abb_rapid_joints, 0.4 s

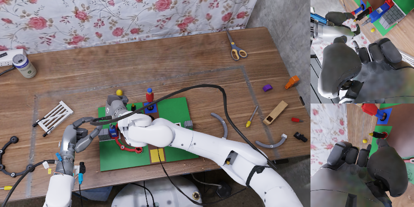R joints -15 -18 -61 -104 -88 14 60, 547 77 146, 49 -53 -69, -74 -67 0, 22, tips -66 -148 224, -63 -179 226, -24 -140 128, -9 -151 127, 10 -155 115. L joints 87 27 -6 -133 -12 19 3, 476 180 220, 34 -91 -23, 79 41 -45, 23, tips -65 156 207, -65 188 207, -31 151 116, -11 156 108, 6 158 101. Camera 112 38 1037, 45 -8 -89, -17 -98 0
T_ROB_R: MoveAbsJ [-15.1,-17.6,-61.4,-104.3,-88.2,14.4,59.6], vmax, fine, tool0;
T_ROB_R: g_MoveTo 22.2;
T_ROB_R: Set_thumb [-66.4,-148.5,224.1];
T_ROB_R: Set_index [-62.7,-179.2,226.0];
T_ROB_R: Set_middle [-23.8,-140.1,127.6];
T_ROB_R: Set_ring [-8.9,-151.2,126.9];
T_ROB_R: Set_little [10.0,-154.8,115.2];
T_ROB_L: MoveAbsJ [87.1,26.5,-6.0,-133.4,-12.5,19.1,3.0], vmax, fine, tool0;
T_ROB_L: g_MoveTo 22.9;
T_ROB_L: Set_thumb [-65.3,156.5,206.9];
T_ROB_L: Set_index [-64.6,187.8,207.5];
T_ROB_L: Set_middle [-30.5,151.2,115.5];
T_ROB_L: Set_ring [-10.7,155.9,108.2];
T_ROB_L: Set_little [5.9,158.2,101.2];

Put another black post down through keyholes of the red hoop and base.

T_ROB_R: MoveAbsJ [-18.1,-23.0,-55.0,-110.7,-79.4,13.3,60.0], vmax, fine, tool0;
T_ROB_R: g_MoveTo 25.9;
T_ROB_R: Set_thumb [-66.0,-149.2,223.9];
T_ROB_R: Set_index [-62.5,-178.6,225.8];
T_ROB_L: g_MoveTo 23.6;
T_ROB_L: Set_thumb [-65.3,156.8,206.8];
T_ROB_L: Set_index [-64.6,187.6,207.4];
T_ROB_L: Set_ring [-10.8,155.9,108.1];
